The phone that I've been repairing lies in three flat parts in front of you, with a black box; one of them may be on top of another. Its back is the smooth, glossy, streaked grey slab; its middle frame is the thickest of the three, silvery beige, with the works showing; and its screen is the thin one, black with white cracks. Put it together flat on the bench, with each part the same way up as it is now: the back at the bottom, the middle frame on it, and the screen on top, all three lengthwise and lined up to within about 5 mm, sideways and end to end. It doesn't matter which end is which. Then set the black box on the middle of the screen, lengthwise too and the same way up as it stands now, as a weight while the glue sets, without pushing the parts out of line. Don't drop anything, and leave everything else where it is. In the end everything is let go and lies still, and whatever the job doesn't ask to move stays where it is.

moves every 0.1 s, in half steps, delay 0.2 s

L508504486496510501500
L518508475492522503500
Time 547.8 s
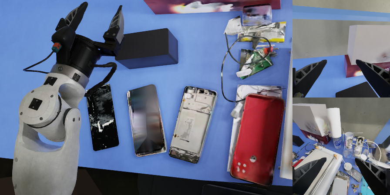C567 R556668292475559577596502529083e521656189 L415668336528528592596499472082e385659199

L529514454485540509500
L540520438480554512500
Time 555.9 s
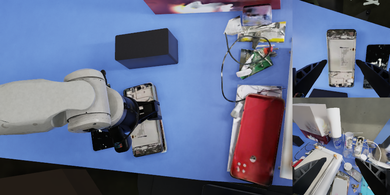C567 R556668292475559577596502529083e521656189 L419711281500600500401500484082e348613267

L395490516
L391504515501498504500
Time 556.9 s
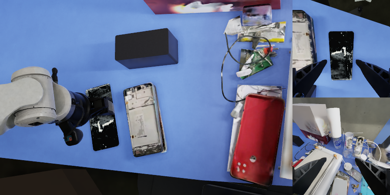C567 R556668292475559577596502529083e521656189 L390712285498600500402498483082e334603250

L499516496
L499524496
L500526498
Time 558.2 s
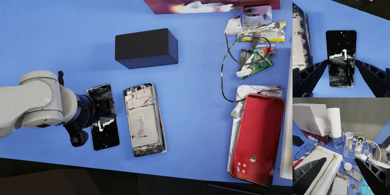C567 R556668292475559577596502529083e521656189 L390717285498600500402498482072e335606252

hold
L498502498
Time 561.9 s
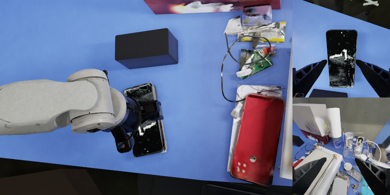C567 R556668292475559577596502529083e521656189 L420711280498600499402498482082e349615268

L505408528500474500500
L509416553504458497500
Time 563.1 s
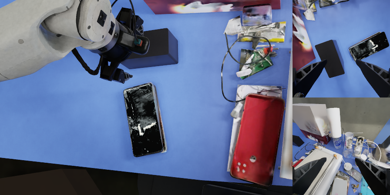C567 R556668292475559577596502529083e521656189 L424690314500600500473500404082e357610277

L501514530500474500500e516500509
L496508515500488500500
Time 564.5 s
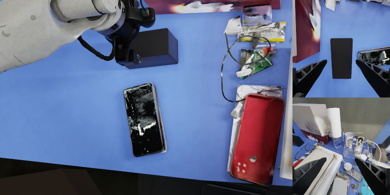C567 R556668292475559577596502529083e521656189 L425695323500600500500500400082e362613279

L500540498
L500528500
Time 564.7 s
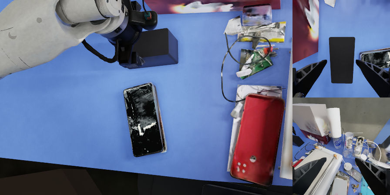C567 R556668292475559577596502529083e521656189 L424699323500600500500500400082e363615278

L500520498
L502508500500500500470
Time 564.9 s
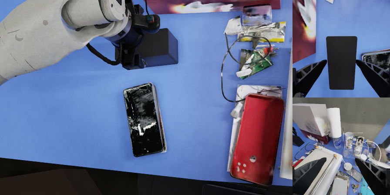C567 R556668292475559577596502529083e521656189 L424703323500600500500500400082e363617278

L502504500500500500470
L500500500500500500482
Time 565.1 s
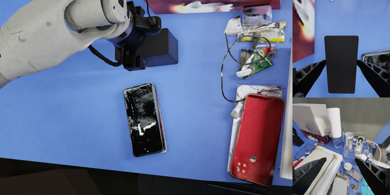C567 R556668292475559577596502529083e521656189 L424704323500600500500500400076e364618278

L500500500500500500489
L500500500500500500489
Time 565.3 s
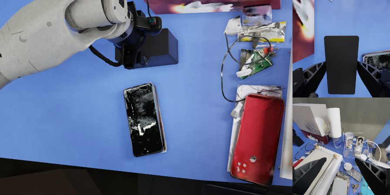C567 R556668292475559577596502529083e521656189 L424705323500600500500500400064e364618278

L500500500500500500489
L500486500
L500474500
L498448490502514500490
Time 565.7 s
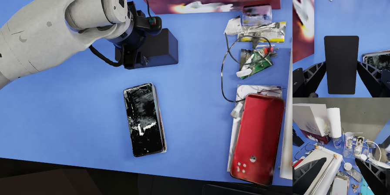C567 R556668292475559577596502529083e521656189 L424704322500600499500499400064e364618278

L498434478502526500490
L497442462502546500490
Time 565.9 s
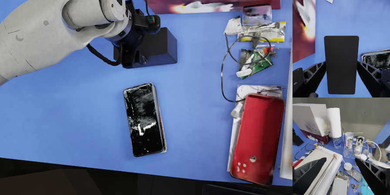C567 R556668292475559577596502529083e521656189 L424701322500600499499499400064e363616278

L497458448500560500490
L493476436500568502490
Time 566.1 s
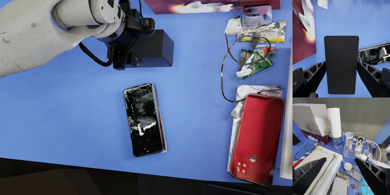C567 R556668292475559577596502529083e521656189 L424695319500600500487500401064e359612278

L495484438502570500490
L495492434500570500490
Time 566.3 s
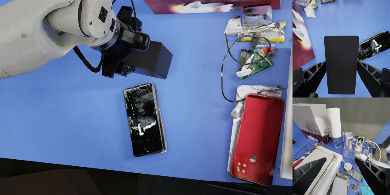C567 R556668292475559577596502529083e521656189 L423691313500600500464500407064e356608276

L495494434500572500490
L495498434500572500490e480474487
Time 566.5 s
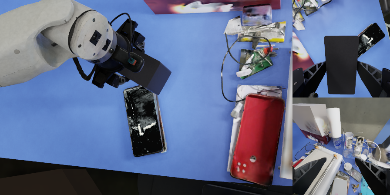C567 R556668292475559577596502529083e521656189 L423690307500600500442500419064e353606275

L493500434500570500490e482474487
L494502444502562500490
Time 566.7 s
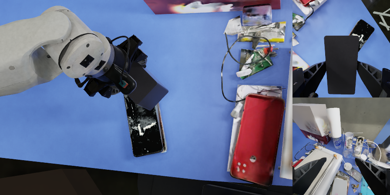C567 R556668292475559577596502529083e521656189 L422690300500600499422500437064e351604273

L495506450500554500490
L496510464500538500490
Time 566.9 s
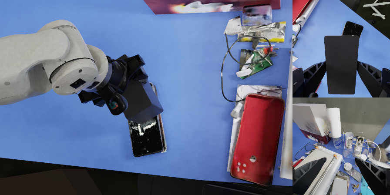C567 R556668292475559577596502529083e521656189 L421691294500600500409500458064e349602272

L498512478502524500490
L498508490502510500490
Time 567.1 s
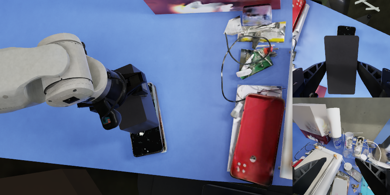C567 R556668292475559577596502529083e521656189 L421692289500600499403500475064e348602271

L499502496
hold
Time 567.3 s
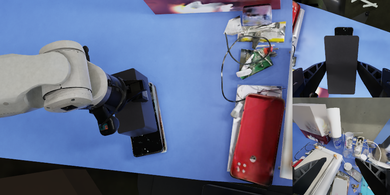C567 R556668292475559577596502529083e521656189 L421693287500600500402500482064e347602270

hold
hold
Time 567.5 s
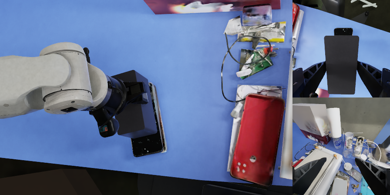C567 R556668292475559577596502529083e521656189 L421693287500600500402500482064e347602270

L500502486
L499504470
L498516464
L497524472
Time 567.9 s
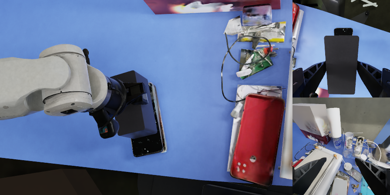C567 R556668292475559577596502529083e521656189 L420693286500600501402500482064e347602270

L497522484
L499516492
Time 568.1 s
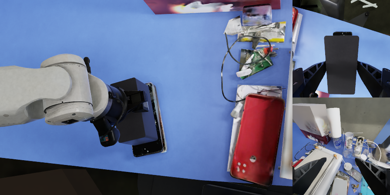C567 R556668292475559577596502529083e521656189 L420695282500600501402500482064e346603269

L500510500500500500520
L500504500498500500520
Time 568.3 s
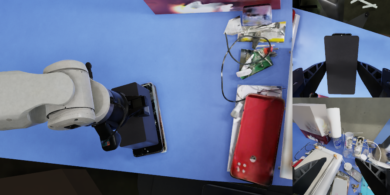C567 R556668292475559577596502529083e521656189 L420697281500600500402500482064e346604269

L500502500500500500514
hold
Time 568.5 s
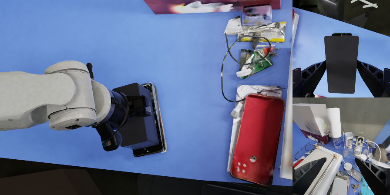C567 R556668292475559577596502529083e521656189 L420698281500600500402500482074e346604269

Le505494505
Le505494505
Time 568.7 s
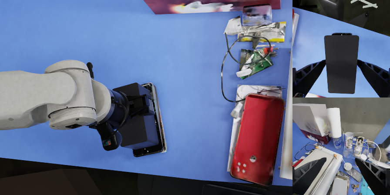C567 R556668292475559577596502529083e521656189 L420698281500600500402500482082e346604269

hold
hold
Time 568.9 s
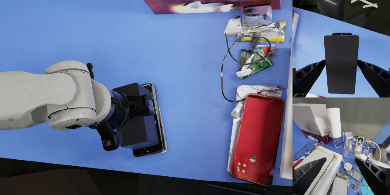C567 R556668292475559577596502529083e521656189 L420698281500600500402501482082e347603269

hold
L500488498
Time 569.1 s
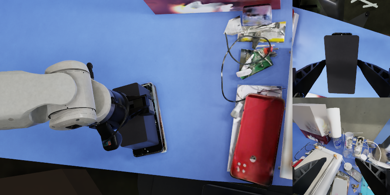C567 R556668292475559577596502529083e521656189 L420698281500600500402501482082e347603269

L500474498
L500448502
L501430504
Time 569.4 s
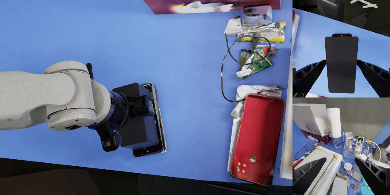C567 R556668292475559577596502529083e521656189 L420696281500600500402500482082e346602269

L503428504
L500432502
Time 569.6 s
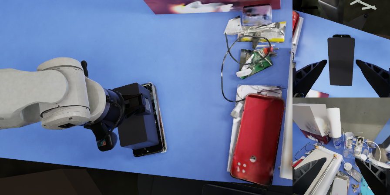C567 R556668292475559577596502529083e521656189 L420691280500600500402500482082e345600268

L500450502
L501468504e501474504
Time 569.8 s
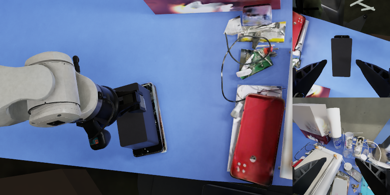C567 R556668292475559577596502529083e521656189 L420683281500600500402500482082e344598267

L500486502e503480506
L500496502
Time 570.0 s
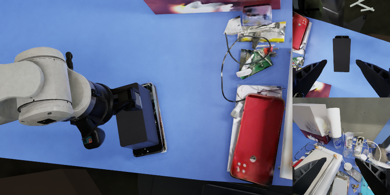C567 R556668292475559577596502529083e521656189 L420679281500600500402500482082e343596267

hold
hold
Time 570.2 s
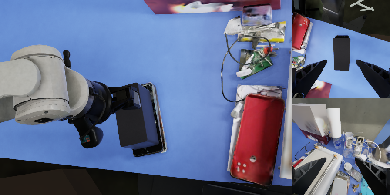C567 R556668292475559577596502529083e521656189 L420678281500600500402500482082e344594267

hold
hold
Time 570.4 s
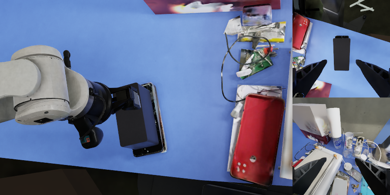C567 R556668292475559577596502529083e521656189 L420678281500600500402500482082e344594267

hold
hold
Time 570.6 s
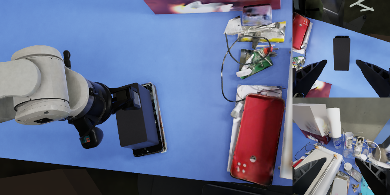C567 R556668292475559577596502529083e521656189 L420678281500600500402500482082e344594267

hold
hold
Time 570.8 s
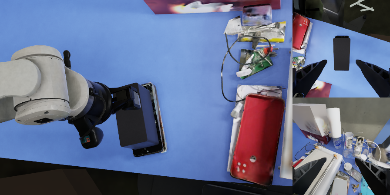C567 R556668292475559577596502529083e521656189 L420678281500600500402500482082e344594267

hold
hold
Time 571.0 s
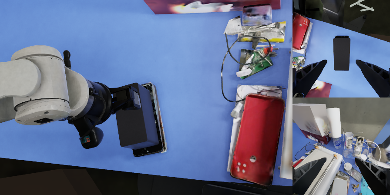C567 R556668292475559577596502529083e521656189 L420678281500600500402500482082e344594267

hold
hold
